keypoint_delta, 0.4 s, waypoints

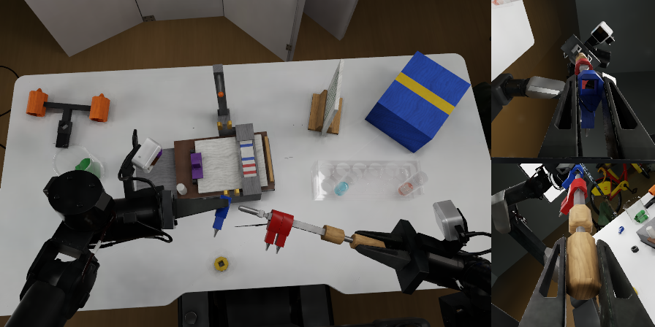R 174 574 57, -95 -18 25, 8 63 77, 22. L -39 535 107, 98 12 18, 15 -98 -14, 21. Camera 895, 0 95 30, 100 0 0

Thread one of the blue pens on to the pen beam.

R500500500502514517498487483 L508502498496520503503478497
